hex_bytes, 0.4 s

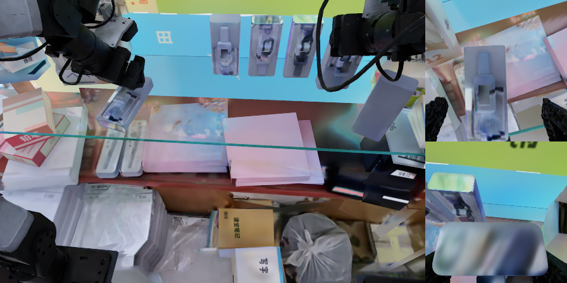R 247 370 487, 0 65 76, 100 1 -1, 70. L -216 435 478, 13 90 43, 93 4 -38, 94. Camera 539, -4 82 57, 100 5 0

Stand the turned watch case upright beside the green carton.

88D8A28E97BC82084876B7BC7E78A17EA6C77EC000
